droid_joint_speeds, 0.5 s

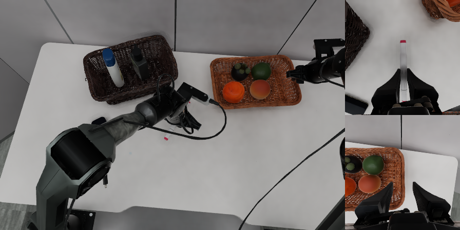R joints -9 127 -103 6 50 -19, 518 -364 113, 34 5 -94, 15 -99 0, 49. L joints -39 123 -85 2 47 -16, 352 29 66, 16 -8 -98, -43 -90 1, 16. Camera 69 21 855, 35 3 -94, 9 -100 0

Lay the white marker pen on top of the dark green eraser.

[0.00, 0.00, 0.00, 0.00, 0.00, 0.00, 0.52, 0.00, 0.00, 0.01, -0.01, -0.01, 0.02, 1.00]
